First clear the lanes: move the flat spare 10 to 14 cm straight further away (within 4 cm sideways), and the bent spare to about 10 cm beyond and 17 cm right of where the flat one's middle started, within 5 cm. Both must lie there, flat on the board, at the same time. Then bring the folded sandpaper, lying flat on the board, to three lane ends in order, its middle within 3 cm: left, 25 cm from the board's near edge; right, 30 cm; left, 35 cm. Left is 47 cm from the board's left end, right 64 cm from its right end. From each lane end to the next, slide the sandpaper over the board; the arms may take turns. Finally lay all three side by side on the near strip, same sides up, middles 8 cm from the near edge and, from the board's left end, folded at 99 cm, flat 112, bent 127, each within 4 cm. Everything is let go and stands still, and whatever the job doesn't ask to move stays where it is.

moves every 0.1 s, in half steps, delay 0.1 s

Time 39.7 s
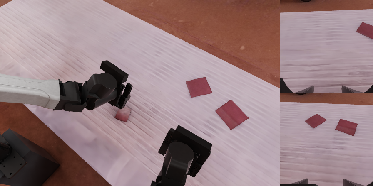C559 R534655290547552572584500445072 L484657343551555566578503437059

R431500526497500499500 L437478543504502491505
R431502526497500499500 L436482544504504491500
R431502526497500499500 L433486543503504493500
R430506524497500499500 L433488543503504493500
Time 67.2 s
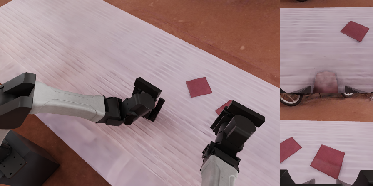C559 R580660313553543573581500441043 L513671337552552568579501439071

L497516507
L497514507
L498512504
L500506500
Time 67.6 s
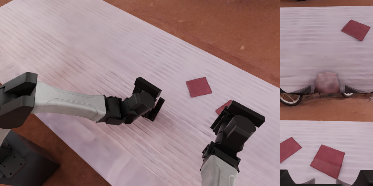C559 R580660313553543573581500441043 L513673338552553567579502438071

hold
hold
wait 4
L499498498500500500495
L499500498500500500495
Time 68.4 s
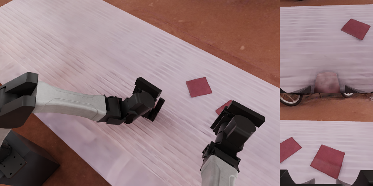C559 R580660313553543573581500441043 L513673339552553567578502438070

L499500498500500500492
L499500498500500500492
L497500499500500500492
L497500499500500500492
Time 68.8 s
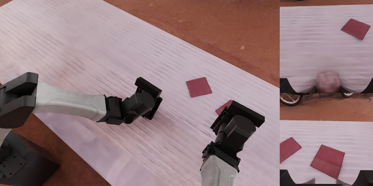C559 R580660313553543573581500441043 L513673339552553567578502438053

L497500499500500500492
L499500498500500500492
L497500499500500500492
L498500501500500500495
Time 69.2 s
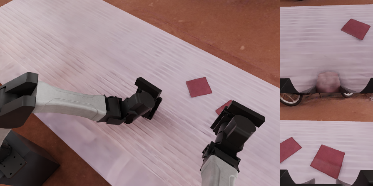C559 R580660313553543573581500441043 L513673339552553567578502438047

L498500501500500500492
L499500498500500500495
L499500498500500500495
L488498507501496502506
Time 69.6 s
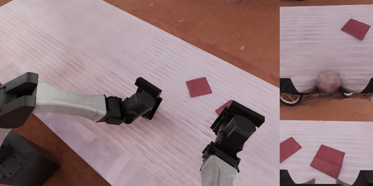C559 R580660313553543573581500441043 L513673339552553567578502438047

L478498518504490502500
L459496532504488502500
L439496549502486503500
L419498563501484506500
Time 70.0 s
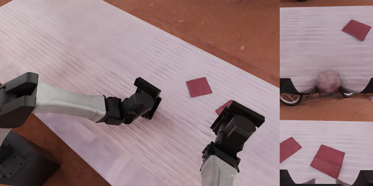C559 R580660313553544573581500441043 L511673339552552568579502439047

L412498575501484506500
L413498572501488506500
L417498564500492504500
L422498560500494504500
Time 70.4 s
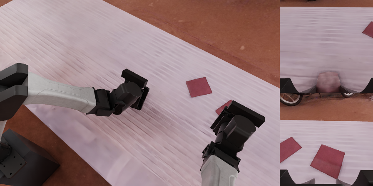C559 R580660313553544573581500441043 L499673350546552572584502446047

L423498559500494504500
L425498558500496504500
L422498557499496505500
L422498557499496505500
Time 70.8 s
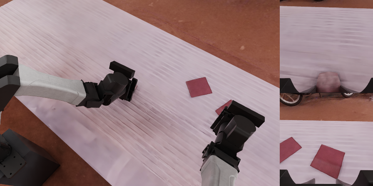C559 R580660313553544573581500441043 L488673360542552574586502449047

L422500557499496505500
L424502556500496504500
L425502553500496504500
L425504553499496505500
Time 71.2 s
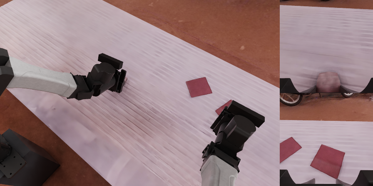C559 R580660313553544573581500441043 L477673370539551576588502453047

L423506554499496505500
L422508552499496505500
L419508552497496507500
L420510549497496507500
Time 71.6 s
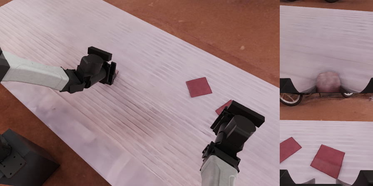C559 R580660313553544573581500441043 L466673380537550578590502457047

L420512549495496508500
L419512547495496508500
L419514547495496508500
L418516546495496508500
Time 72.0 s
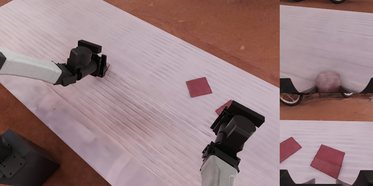C559 R580660313553544573581500441043 L455673390534550580592502460047

L418518546495496508500
L418518546493496507500
L419518545493496507500
L422518545493498507500
